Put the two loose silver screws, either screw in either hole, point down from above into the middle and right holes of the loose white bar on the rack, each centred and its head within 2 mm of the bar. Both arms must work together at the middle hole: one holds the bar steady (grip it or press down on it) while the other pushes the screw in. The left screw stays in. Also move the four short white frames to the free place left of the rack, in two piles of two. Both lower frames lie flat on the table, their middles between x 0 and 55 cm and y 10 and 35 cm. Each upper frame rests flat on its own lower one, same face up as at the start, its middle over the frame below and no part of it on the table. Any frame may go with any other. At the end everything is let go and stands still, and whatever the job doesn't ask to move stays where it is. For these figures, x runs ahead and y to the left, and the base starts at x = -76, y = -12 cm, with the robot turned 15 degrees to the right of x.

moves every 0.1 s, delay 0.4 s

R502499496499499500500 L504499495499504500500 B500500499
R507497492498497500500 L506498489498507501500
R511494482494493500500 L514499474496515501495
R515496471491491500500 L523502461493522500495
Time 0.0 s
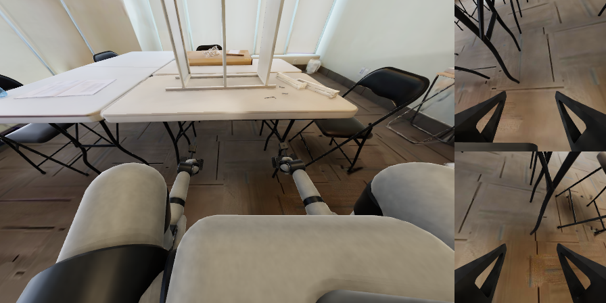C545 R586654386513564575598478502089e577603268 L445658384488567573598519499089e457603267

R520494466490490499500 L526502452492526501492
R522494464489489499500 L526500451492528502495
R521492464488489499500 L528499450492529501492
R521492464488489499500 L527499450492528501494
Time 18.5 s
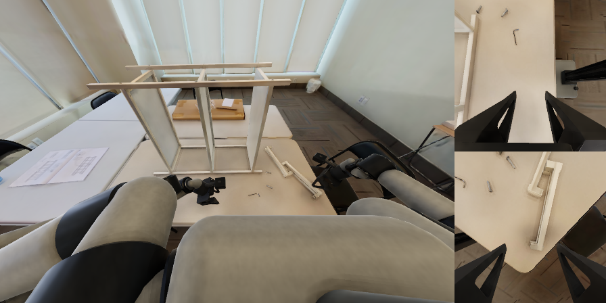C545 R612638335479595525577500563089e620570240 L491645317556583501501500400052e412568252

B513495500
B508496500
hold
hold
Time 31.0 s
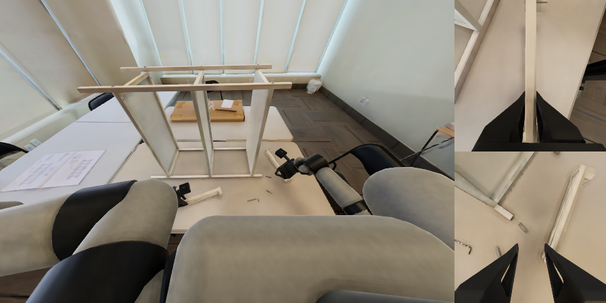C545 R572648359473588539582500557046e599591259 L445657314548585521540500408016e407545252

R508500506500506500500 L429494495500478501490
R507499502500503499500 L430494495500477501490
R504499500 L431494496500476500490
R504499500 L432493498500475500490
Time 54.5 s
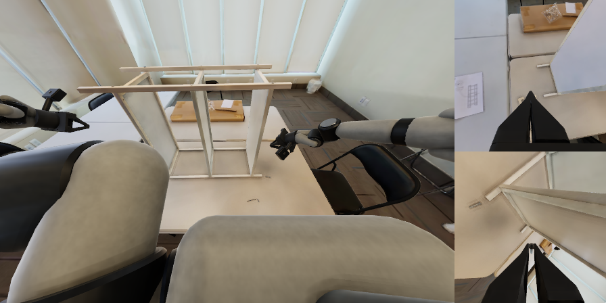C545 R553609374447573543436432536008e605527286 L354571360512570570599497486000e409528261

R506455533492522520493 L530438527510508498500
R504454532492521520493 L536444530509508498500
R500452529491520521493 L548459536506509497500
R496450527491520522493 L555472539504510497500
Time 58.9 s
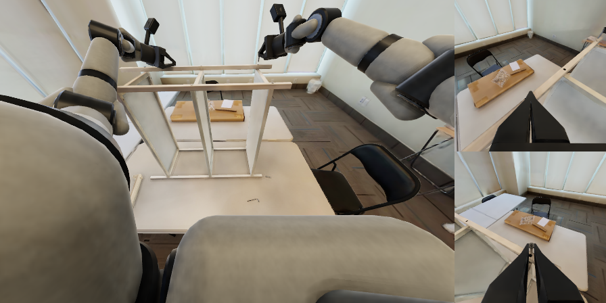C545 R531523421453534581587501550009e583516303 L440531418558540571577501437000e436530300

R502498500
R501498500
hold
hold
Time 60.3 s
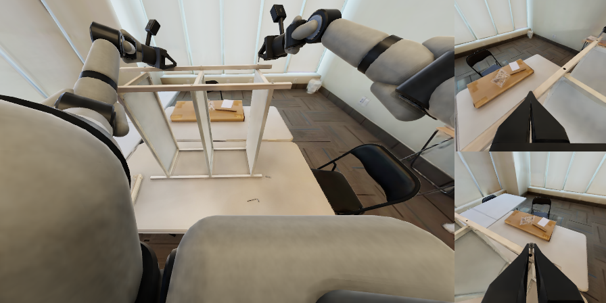C545 R531523421453534581587501550009e583517303 L441532418558540571577501437000e436531299

L500504500
L500504500
L500504500
L499503500
L499503500
L499502500
L499502500
L499502500
R500500499 L498501500
R500501497
R500502497 L498500500
R501505499
R503507500
R502506500
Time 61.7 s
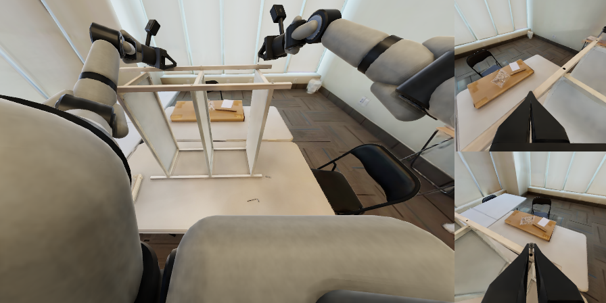C545 R531523421452534581586500550009e583517303 L441532418558539571577501437000e436531299

R502506500 L498499500
R501506500 L498499500
R502505500 L498499500
R502502500 L498499500
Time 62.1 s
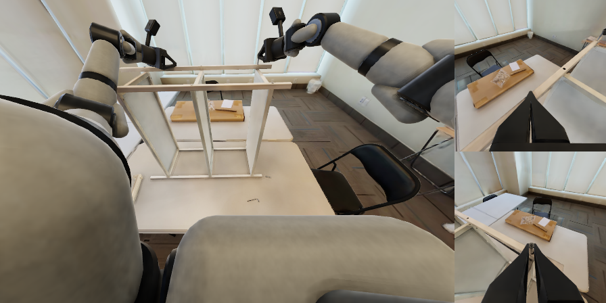C545 R531525420452534581586500551009e584518303 L441532418558539571577501437000e436531299

L499498500
L499498500
L498498500
L499498500
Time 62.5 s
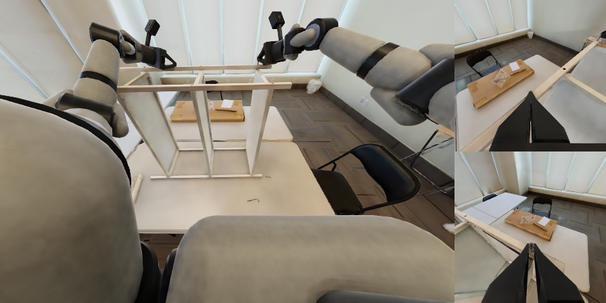C545 R531527420452534581586500551009e585518303 L440532418558539571578500437000e436531299

hold
hold
hold
hold
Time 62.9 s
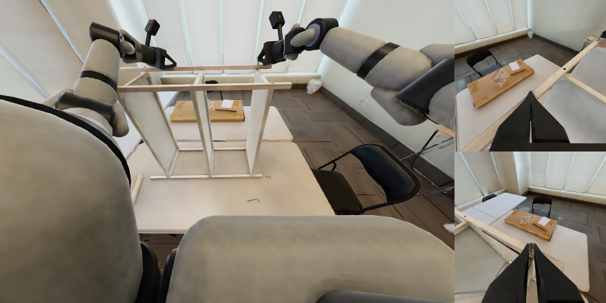C545 R531527420452534581586500551009e585519303 L440532419558539571578500437000e436531299

R500502501
R500504500
R500506500
R500506500 L500499500
R500505500
R500505500
R500503500500499499514
R500502500500499499513
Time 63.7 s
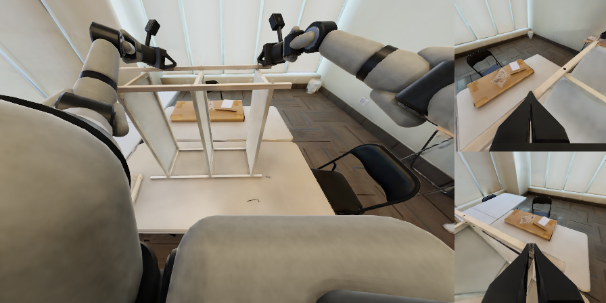C545 R531528420452534581586501550009e585519303 L440532419558540571578501437000e436531299

R501500500500500499510
hold
L500500500
hold
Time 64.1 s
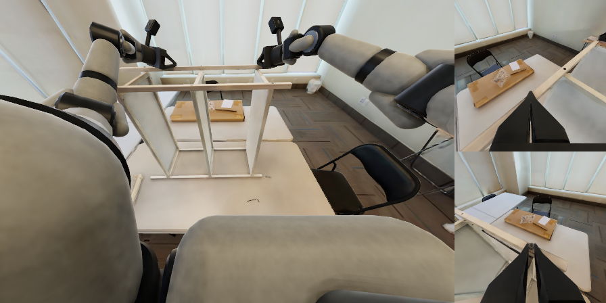C545 R531530420452534581586501550014e586520303 L440532419558540571578501437000e436531299

R499497502497500498500
R499495503494500496500
R498493504493499496500
R496494502496499498481
R496495500499500500481
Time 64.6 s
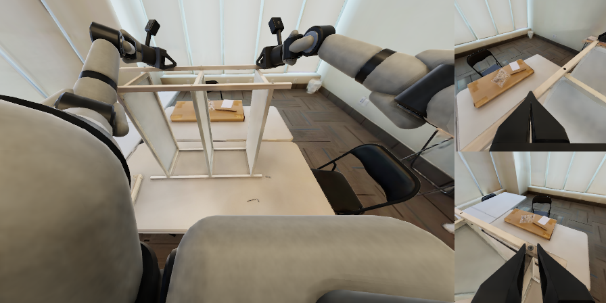C545 R532530421453535581587500550020e585520303 L440532419558540571578501437000e436531299

R499497500500500500494
R500498501 L500500500
L501500500
hold
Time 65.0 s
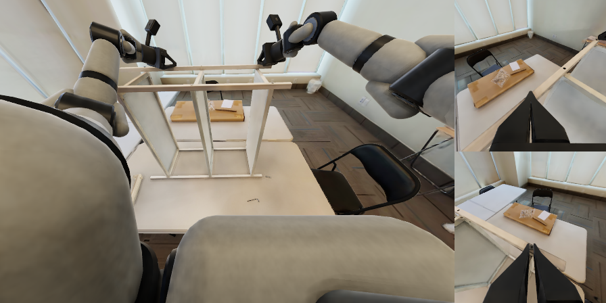C545 R531530421454543578586500551003e580516304 L440532419558540571578501437000e436531299

R500500500
hold
hold
hold
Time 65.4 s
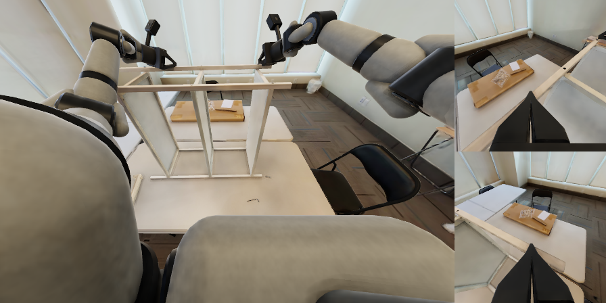C545 R532530422454543578586500551000e580516304 L440532419558540571577501437000e436531299

R498499500
R497501500
R498502498
R499504497 L500499500
R501501497
R507502500 L499498500
R507504502
R504505503 L499498500
R501506504 L499498500
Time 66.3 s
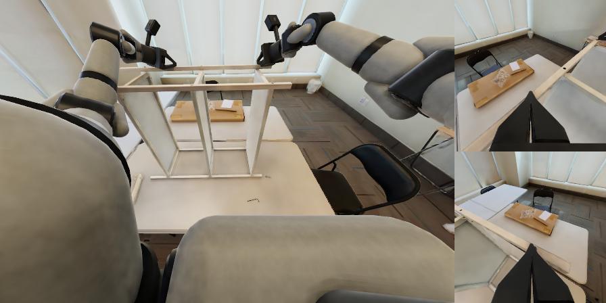C545 R530530421453543577586500552000e581516304 L440532419558540571577501437000e436531299

R501507505 L499497500
R498506504 L499497500
R495505501 L499497500
R495505498 L499497500
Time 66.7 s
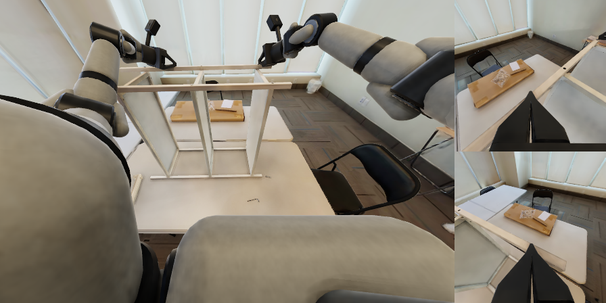C545 R532530421454542578586500551000e581517304 L440532419558540571577501437000e436531299

R495504496 L499497500
R497506495 L499497500
R500506495 L500497500
R503507498 L500497500
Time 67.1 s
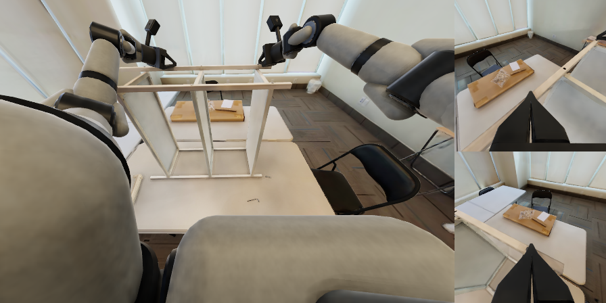C545 R532530423454541579586500550000e580517304 L440532419558540571578501437000e436531299

R504507502 L500498500
R504506502
R503506501
R503506501
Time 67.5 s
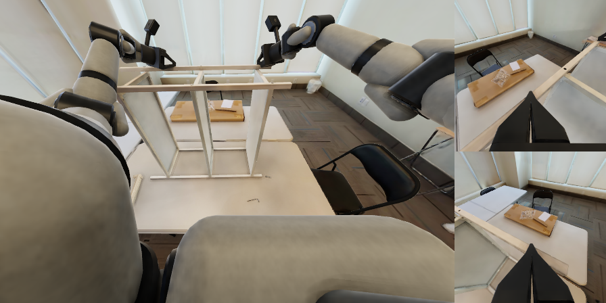C545 R530530421453541578586500551000e581517304 L440532419558540572578500437000e436530299

R502506501 L500499500
R503506501
R503506500
R500500500500500500500 L501500500
